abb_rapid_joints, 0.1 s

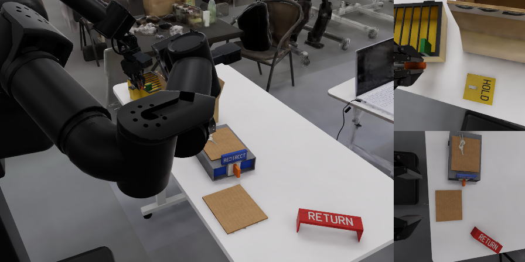R joints -59 -66 59 -131 -155 30 -89, 360 -201 283, 27 0 -96, 0 -100 0, 61. L joints 71 104 38 -109 25 39 -31, 377 445 86, 16 5 -99, -95 -27 -16, 12. Camera 39 -869 761, 34 75 -56, 91 -42 0
T_ROB_R: MoveAbsJ [-59.5,-66.3,58.8,-131.0,-155.4,30.5,-89.2], vmax, fine, tool0;
T_ROB_R: g_MoveTo 60.9;
T_ROB_L: MoveAbsJ [71.0,103.5,38.1,-109.2,25.3,38.5,-31.2], vmax, fine, tool0;
T_ROB_L: g_MoveTo 12.2;

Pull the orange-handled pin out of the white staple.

T_ROB_R: g_MoveTo 59.8;
T_ROB_L: MoveAbsJ [71.5,106.0,38.0,-109.9,26.9,39.0,-32.1], vmax, fine, tool0;
T_ROB_L: g_MoveTo 5.1;
